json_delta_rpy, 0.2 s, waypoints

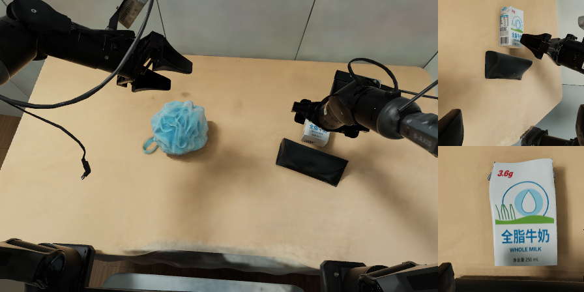R 351 -244 108, 36 -9 -93, -27 -96 0, 88. L 330 86 284, 15 -80 -58, -10 -60 79, 73. Camera 4 -16 699, 41 3 -91, 6 -100 0

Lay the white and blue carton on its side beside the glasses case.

{"right": {"position": {"x": -6.3, "y": -3.4, "z": 4.8}, "rotation": {"roll": -0.5, "pitch": 1.0, "yaw": -0.7}}, "left": {"position": {"x": 0.0, "y": 0.0, "z": -0.1}, "grip": 0.74}}
